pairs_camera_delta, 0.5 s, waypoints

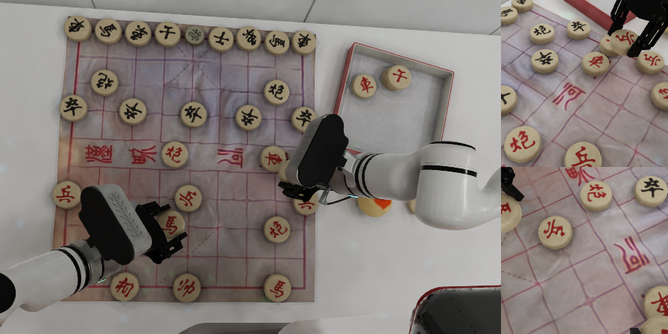R 72 10 826, -43 -1 90, 46 -87 21, 45. L -128 91 784, 39 -15 91, 53 84 -9, 45. Camera 870, 11 -17 -98

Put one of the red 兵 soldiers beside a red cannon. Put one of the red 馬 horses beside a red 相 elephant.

R: position x=-38 y=+24 z=+0 rotation rx=+0.3 ry=-0.3 rz=-2.0 grip=-6 | L: position x=-59 y=+46 z=-8 rotation rx=+0.3 ry=+0.2 rz=+0.6 grip=-6
